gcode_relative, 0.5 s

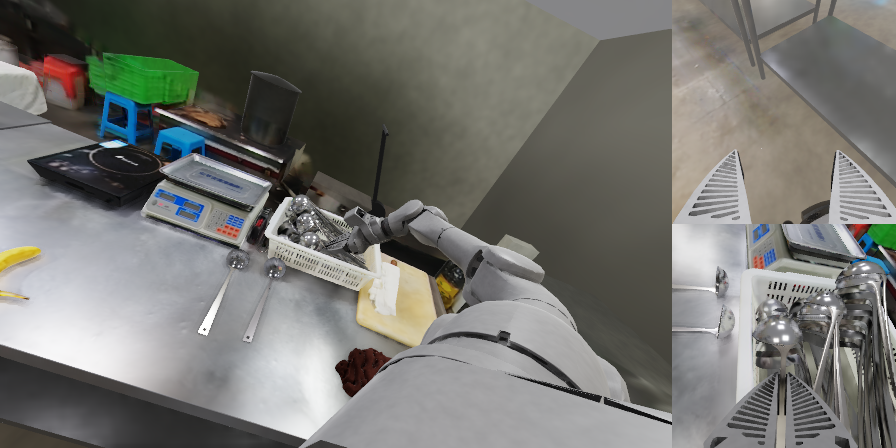R 478 -688 116, 59 11 -80, 52 -81 27, 8. L 447 231 -197, 52 1 -85, 0 -100 -1, 119. Base. Head -48 39. Camera 48 -22 636, 49 -74 -47, -65 -66 37

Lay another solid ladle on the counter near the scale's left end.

T1 G91 G1 X-3.6 Y-1.2 Z11.8 A-0.5 B0.4 C0.6 S0.0
